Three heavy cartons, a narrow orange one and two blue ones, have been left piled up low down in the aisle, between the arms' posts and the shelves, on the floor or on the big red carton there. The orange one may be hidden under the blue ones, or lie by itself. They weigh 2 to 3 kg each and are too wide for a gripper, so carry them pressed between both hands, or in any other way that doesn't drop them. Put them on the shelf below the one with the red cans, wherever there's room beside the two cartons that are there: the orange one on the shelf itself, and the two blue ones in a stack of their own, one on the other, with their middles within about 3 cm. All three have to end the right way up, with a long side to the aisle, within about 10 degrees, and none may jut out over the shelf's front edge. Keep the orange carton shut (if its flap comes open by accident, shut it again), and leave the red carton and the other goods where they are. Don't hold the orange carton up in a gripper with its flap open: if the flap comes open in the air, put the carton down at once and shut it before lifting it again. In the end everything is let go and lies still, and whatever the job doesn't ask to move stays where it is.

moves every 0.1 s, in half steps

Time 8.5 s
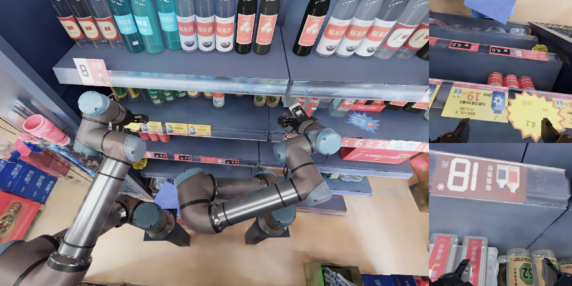C557 R581666395499555583400501498088 L402668393500587549400500499087

R486502502500496502492 L486502498499500504491
R470502504499492504492 L473504497497500510491
R428506505497478508483 L436510490493502523482
R388506506495466511483 L401514484488502536482
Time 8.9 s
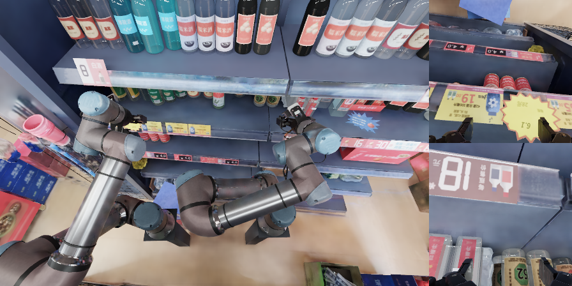C557 R577666396495555583400499494081 L399669392496588548400496500079

R343504502496452515479 L364522473480504549480
R310498498496440517482 L336530462473506558483
R283490489499432520479 L316540447464508565480
R268484481503426522482 L304546434454508568483
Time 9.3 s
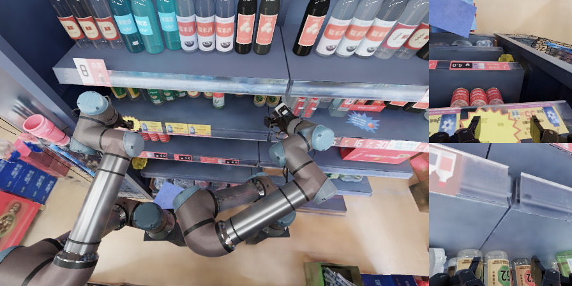C557 R556667396473555579404492472063 L381672388477589540404474503062

R252476467506422530488 L294552415442510570488
R242472454507418535491 L286558400430512571491
R238468434506418544500 L279558381416514569500
R236468419504418550500 L277558365406516568500
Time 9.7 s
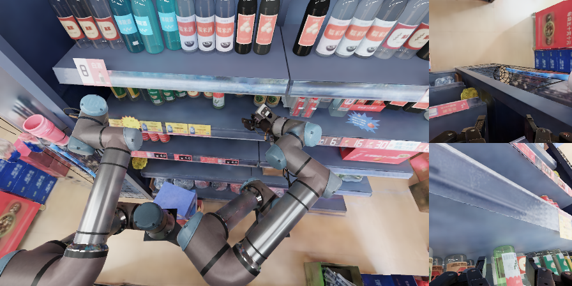C557 R526664391441547565421481442053 L355679377452586518416449518052

R246474401499420555500 L281554350395516562500
R256482388493422559500 L286548340386516557500
R279484379489428560500 L297540332379516548500
R296484373487432560500 L307532327374514540500
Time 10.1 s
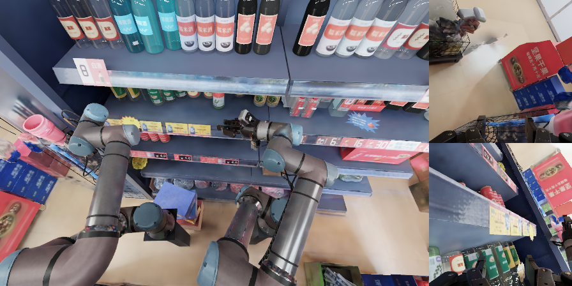C557 R496661379414530541450465421053 L329685359432571485432445548052

R321482379485440558500 L319524325371512530500
R343480387485444556500 L329518326370512525500
R365482404485452554500 L341516329369510515500
R381484418483458555500 L352514333368510507500
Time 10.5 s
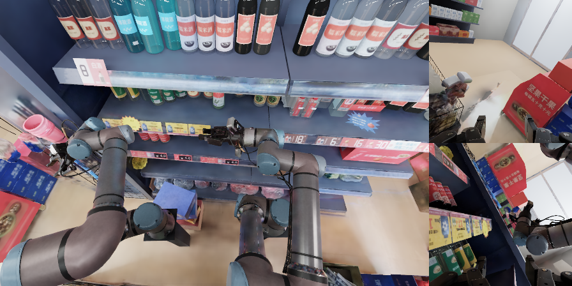C557 R476658366402510517480452415053 L308687338423546456440471574052

R397490438480464553500 L363516340367508499500
R407494453480470551500 L370518347368508491500
R418504470478478549500 L379524356369510482500
R425510483478482547500 L384530365370510474500
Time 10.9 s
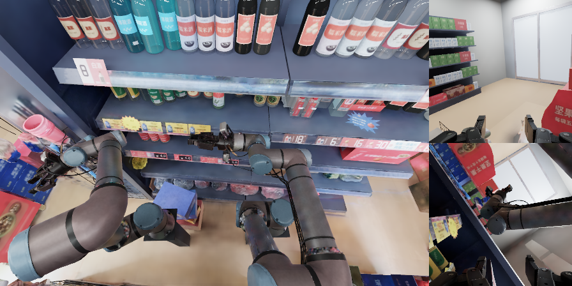C557 R464657359401489504503443418053 L291689320422518441443516581052

R429524497476488545500 L390542379371512468500
R434534506475492543500 L393552389372512462500
R436548516473498540500 L397568402375516455500
R438558522473502538500 L398584414377518451500
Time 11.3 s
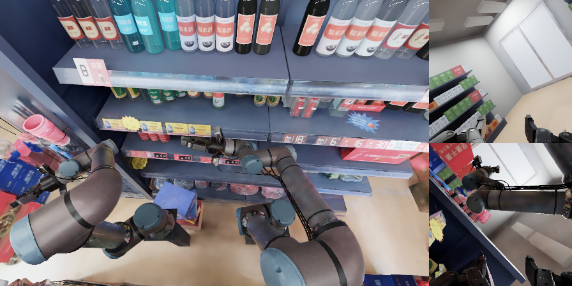C557 R456661360404471502517437425053 L278694306420497441452563562052

R439574526470506532500 L400606430380522445500
R439588530470510530500 L404622444384526440500
R439604530469514524500 L411646463387532438500
R439618528468516520500 L419666480391536435500
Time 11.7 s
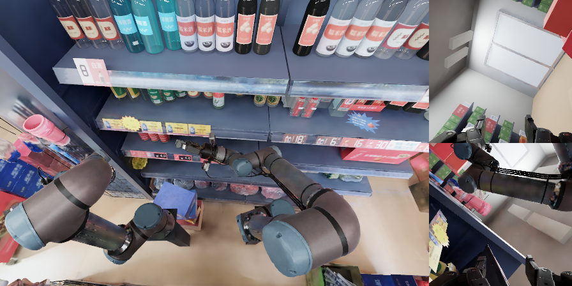C557 R449670363409459510524430432053 L266708299412490453476594526052

R441630526470518516500 L432690507395544433500
R442640523469520512500 L443708527398552430500
R444650519470522506500 L463726555405560431500
R446656517472524504500 L480738577409566431500
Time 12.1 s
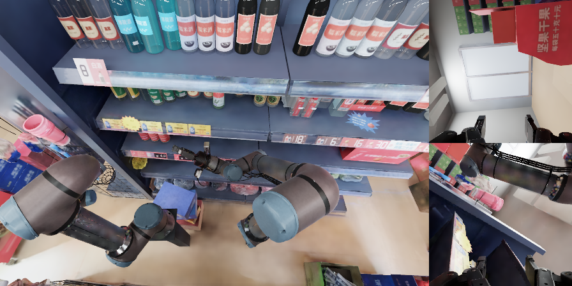C557 R442686367413456522523424440053 L259731302403501474505599485052

R447662513476526499500 L505742602415574434500
R451666510477526497500 L525744622422580437500
R454670504481526492500 L552736637430586442500
R458672499483526490500 L573728648437590446500
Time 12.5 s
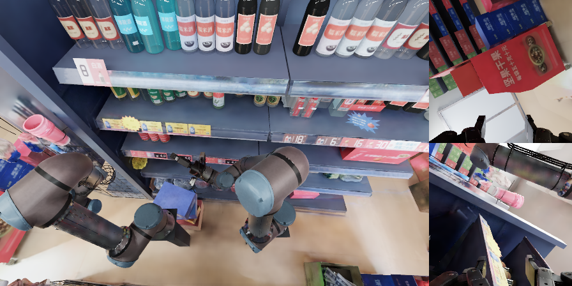C557 R436706368416460536516418446053 L260760316403523502519584449052

R463672495484526488500 L598716653443592449500
R468672490486526486500 L619706656450594452500
R476676483488526483500 L641692656456596455500
R481678478490526481500 L659680657462598458500
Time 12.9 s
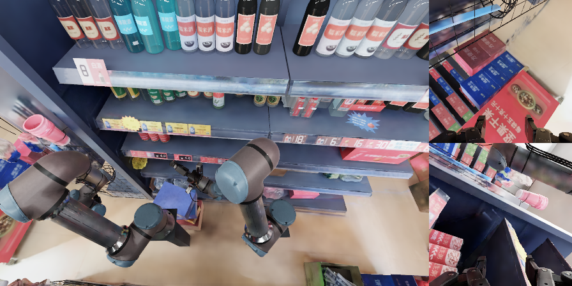C557 R432727367418467547505414450053 L273785334416546530510567426052

R488680471491526479500 L680664651469600462500
R496682466491526477500 L696652645475602463500
R505686461493526475500 L713634634481602464500
R513688456495526472500 L726620627486604466500
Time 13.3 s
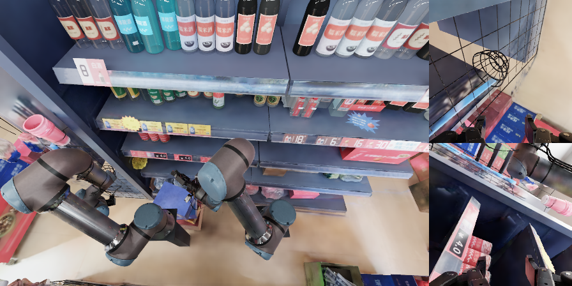C557 R431749364421477557492412453053 L296804352443562554487557419052

R524692451496526470500 L740600615492604467500
R532694448498524468500 L751584603498604466500
R545696442500524466500 L761564590506602465500
R556698436502524466500 L770546577512602464500
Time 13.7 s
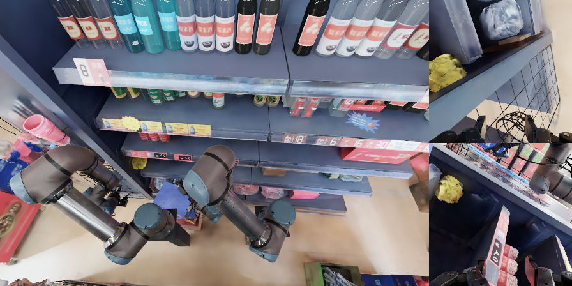C557 R434772358425488565476413456053 L325815365480569569462560429052

R574702432503524461500 L776522562520602463500
R587702426505526461500 L780502547525600463500
R602696427507524459500 L770478532531594462500
R612688427509524459500 L756460518535588461500
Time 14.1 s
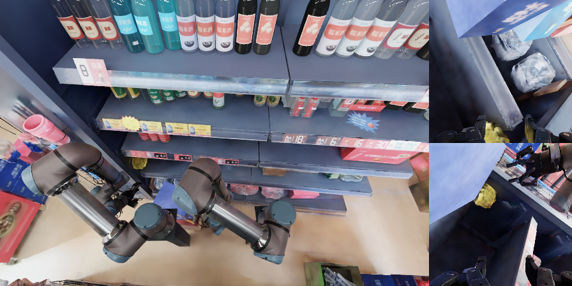C557 R444796349431498573458420458053 L359817372521562575447572455052

R611664436507520463500 L721450506534574463500
R606642444508518467500 L687444498534562467500
R585606457507514473500 L639450497527546474500
R566578467505510479500 L600458495522534479500
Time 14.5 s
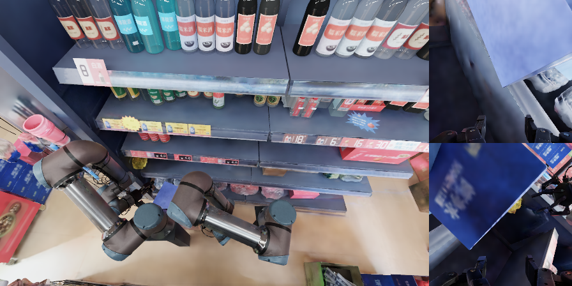C557 R456813342438505578444428460053 L382811372550548573449584480052

R544550480504506487500 L562472496514520486500
R527530489503504492500 L536484497509512491500
R513516494 L518492500503506496500
R506508497 L510496499
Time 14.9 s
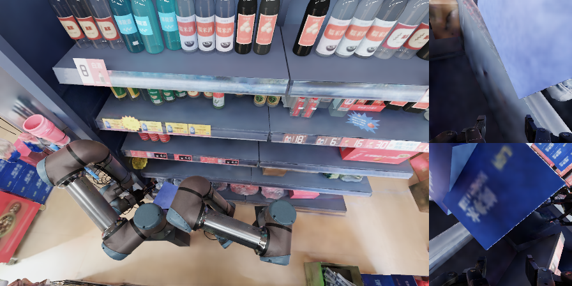C557 R460818341440507579440431460053 L388808372556542571452587487052

R502504498 L504498499
hold
hold
hold
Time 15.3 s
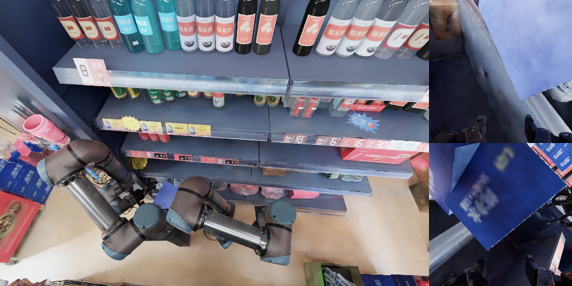C557 R461818340440507580439432460053 L388808372557542571452587487052

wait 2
R494502499 L500508498
R490504497 L501514496
R475510493500502502500 L502532488502500498500
R462516489 L504546481504502498500
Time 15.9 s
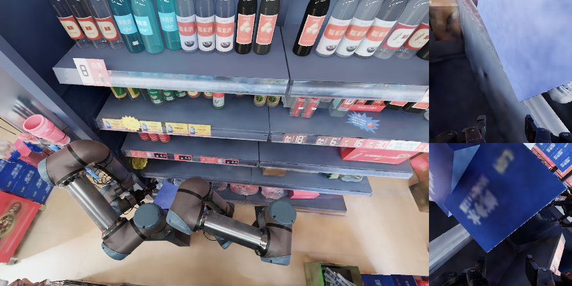C557 R459819340440507580439432460053 L389810371557542571452587488052

R450522486501504504500 L505560475
R441526483 L506570471
R438526486 L506572471
R436526486 L507570473502500498500
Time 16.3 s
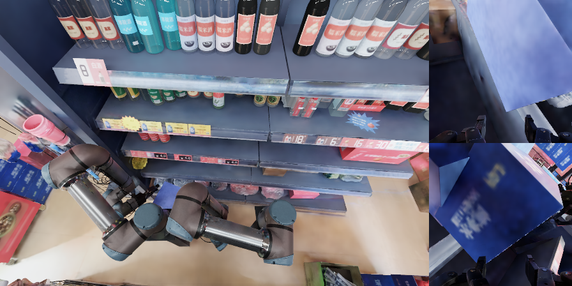C557 R453822338441506580439431461053 L389817368558540571453588489052

R440522491 L509560477
R445520495 L512552480
R457514497 L510536487
R470508500 L509524491
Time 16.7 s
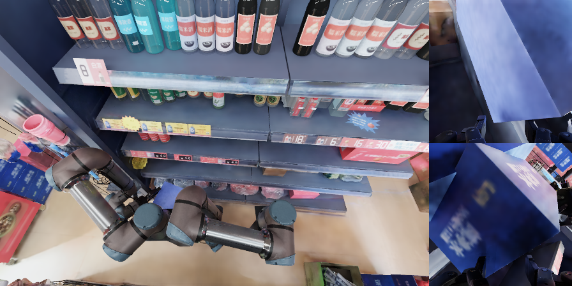C557 R446824337441506581439431461053 L391824366558539571454588489052

R482504500 L505514493
R490502501 L503506496
R496500501 L502504498
hold
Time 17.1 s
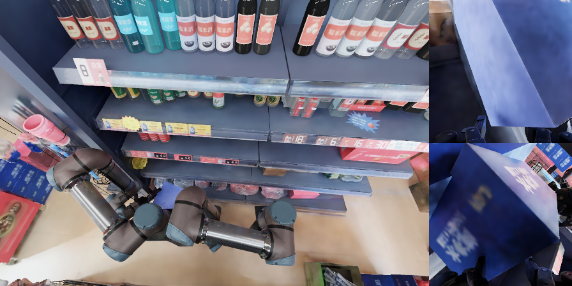C557 R445825337441506581439431461053 L391825365558539571453588490052

hold
hold
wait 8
R494500503 L506500497
R494500503 L506500497
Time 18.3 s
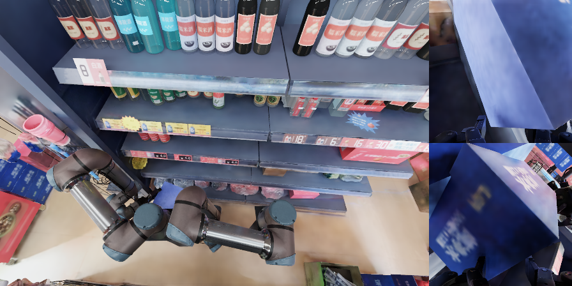C557 R445825337441506581440431461053 L391825365558539571454588489052

R493500505 L506500497
R493500505 L506500497
R495500505 L506500497
R494500503 L504500499
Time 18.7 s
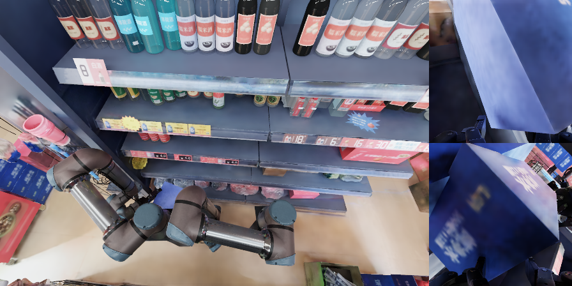C557 R444825338441506581439431461053 L392825365558539571454588489052

R496500502 L504500499
R496500502
hold
hold
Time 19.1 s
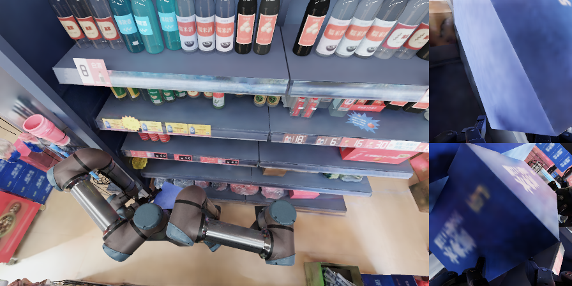C557 R444825338441506581439431461053 L392825364558539571454588490052

hold
L502500500
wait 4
R496500501 L504500498
R494500503 L506500497
R492500503 L508500497
R490500503 L510500497
R490500503 L510500497
R492498503 L507500495
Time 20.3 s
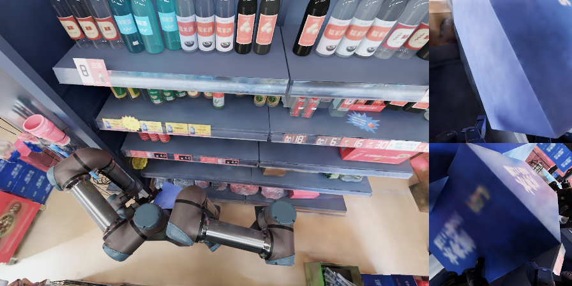C557 R443825338441506581439431461053 L392825365558539572453588490052

R492498501 L507500495
R492498501 L507500495
R492498501 L507498495
R492498501 L505498495
R494496501 L505496495
R494494501 L505496495
R494486499 L505488495
R494480499 L506482497
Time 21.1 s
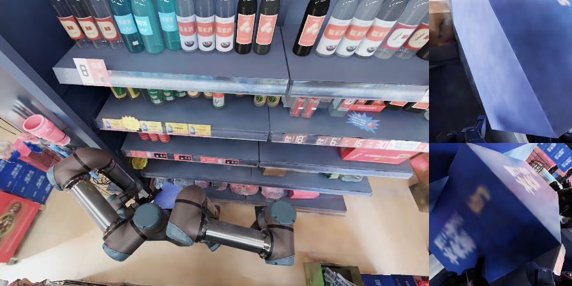C557 R443825338441507581439431461053 L392825364558539572453587490052

R494472499500500502500 L506474497
R494464499 L506466497
R494458499 L506462497
R492454499501500504500 L506458497
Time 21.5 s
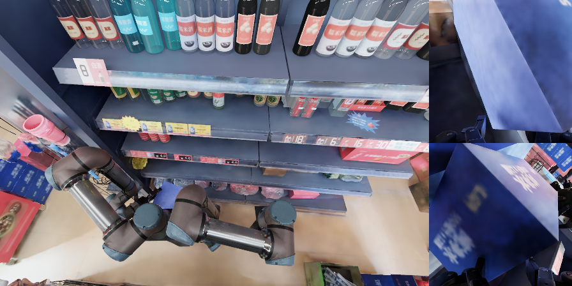C557 R444822339442507581438431461053 L392822364558540572453588490052

R492458499 L506462497
R492464499 L506466497
R494472499 L506474497
R494480499 L506482497
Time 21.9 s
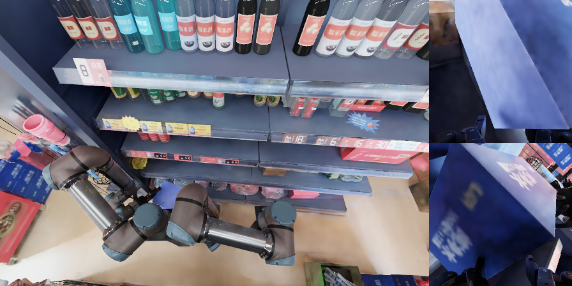C557 R444818339442506581439431461053 L392818364558540572453588490052

R494486499 L506488497
R492490499 L506492497
R492492499 L506494497
R492494499 L506496497
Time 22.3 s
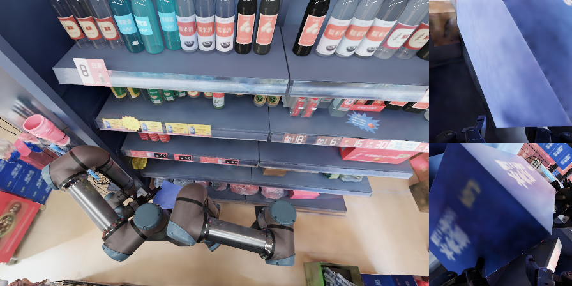C557 R444817339442506581439431461053 L392817364558540571453588490052

R492494499 L506496497
R492494499 L506496497
R492494499 L506496497
R492494499 L506496497
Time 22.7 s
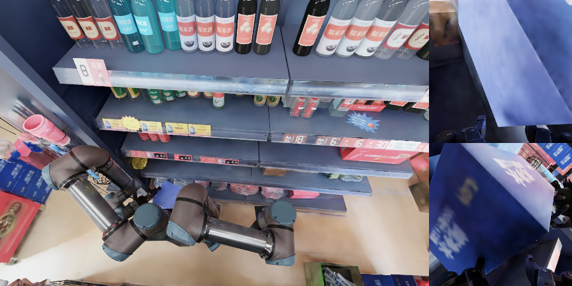C557 R444817339442506581439431461053 L392817364558540571453588490052

R492494499 L506496497
R492494499 L506496497
R492494499 L506496497
R492494499 L506496497
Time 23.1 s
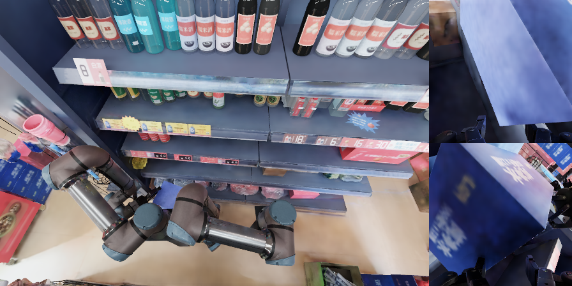C557 R444817339442506581439431461053 L392817364558540571453588490052

R492494499 L506496497
R492494499 L506496497
R492494499 L506496497
R492494499 L506496497
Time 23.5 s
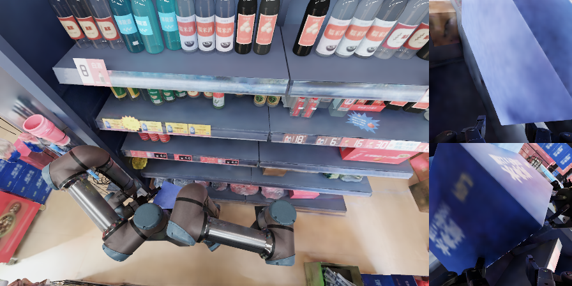C557 R444817339442506581439431461053 L392817364558540571453588490052

R492494499 L506496497
R492494499 L506496497
R492494499 L506496497
R492494499 L506496497
R492492499 L506494497
R492488499 L506490497
R492480501 L506484499
R493474505502500504500 L506476501
R493462509 L506466503
R492454515503500506500 L505458507498500496500
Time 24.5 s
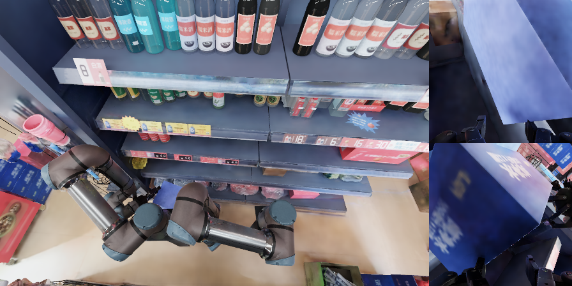C557 R444815339442506581439431461053 L392815365558540572453588490052

R491446523503502508500 L504450514
R492440533501502508500 L503444520497500494500
R491440543501502510500 L502444528497498494500
R492442551501504510500 L500446534499498494500
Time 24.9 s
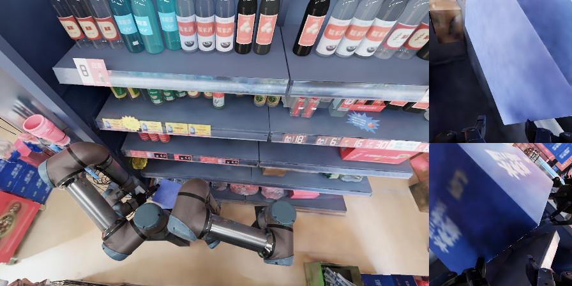C557 R444809343443504582439430462053 L392809367558539572454588489052

R490452552501504510500 L498454534499498494500
R490458552501504510500 L498462534499498494500
R490464548501502510500 L500468532499498494500
R490470548501502510500 L500474530499498494500
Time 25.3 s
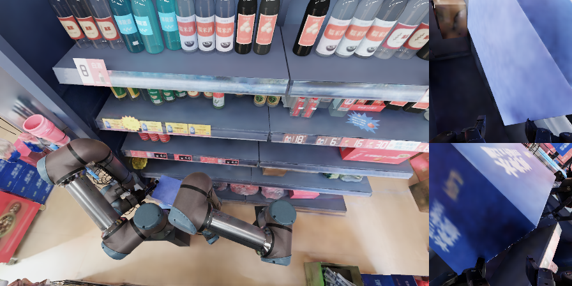C557 R444805349445503583440429463053 L391805372557539572455589488052

R492474545501502508500 L500478530499498494500
R492476545501502508500 L500480530
R492476547501502508500 L500482530
R490478548501502508500 L500484532499498494500
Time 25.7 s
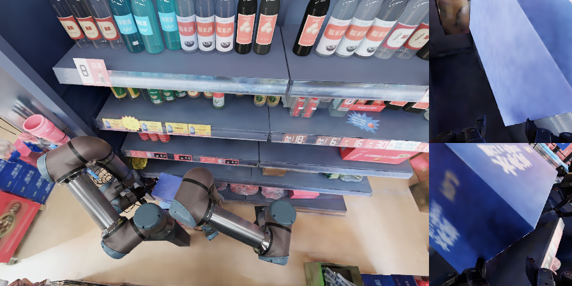C557 R444803355446502584441428464053 L390803375557538573457589487052

R490478548501502508500 L500484532
R491482537503502508500 L501488526
R491482537503502508500 L501488526
R491484539501502508500 L501488526501498496500
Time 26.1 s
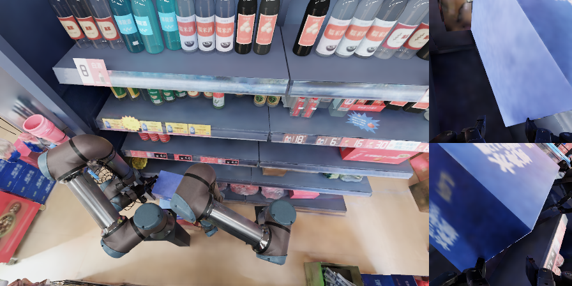C557 R444802360447500585442427464053 L390801379557537573458590487052

R489484542501502508500 L500488528
R488486536501500506500 L501490524
R489486538501502506500 L501490524
R493488539501502506500 L499492526501498496500
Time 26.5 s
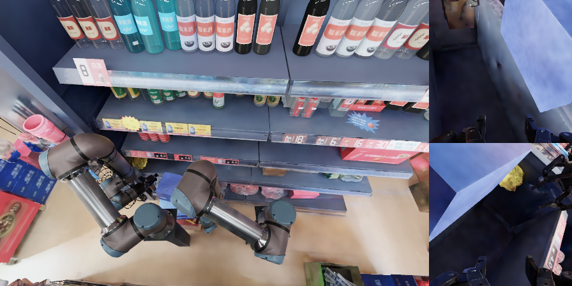C557 R442800364448498585444425464053 L390800382557536574460591487052

R499494542 L498492531
R499494538 L498494529
R497494541499504504500 L500494530
R497496543 L500494530502498498500
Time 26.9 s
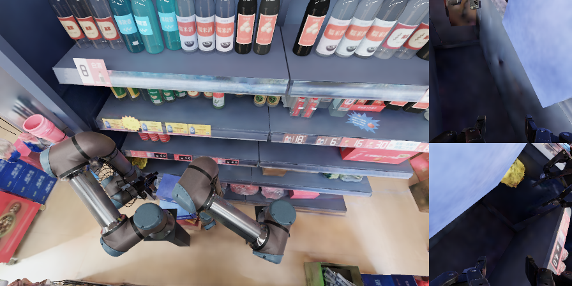C557 R442799369449498586445424465053 L390799385557535574461591487052

R498496545 L500494532
R497496541499504504500 L502494528
R497496543 L502494530502498498500
R495496543 L502494530
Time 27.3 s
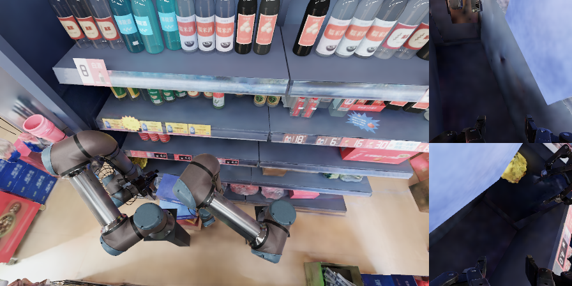C557 R442798374450497587446423466053 L390799388557534575462592487052

R496496547499504504500 L502494532504498498500
R495496543 L502496530
R495496543 L502496530
R496498545499502504500 L502496532504498498500
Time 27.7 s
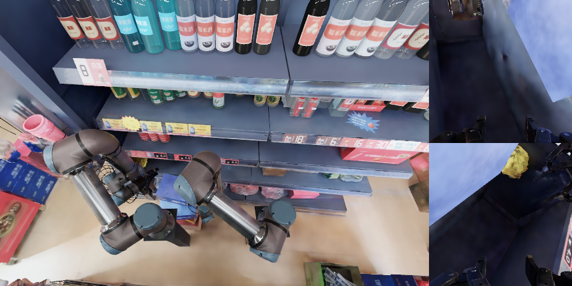C557 R441798380451497587446422467053 L390798392557533576464592488052

R496498547497502504500 L502496532
R497498543 L502496530504496498500
R498498545 L502496532
R496498545496504502500 L502496532506496499500
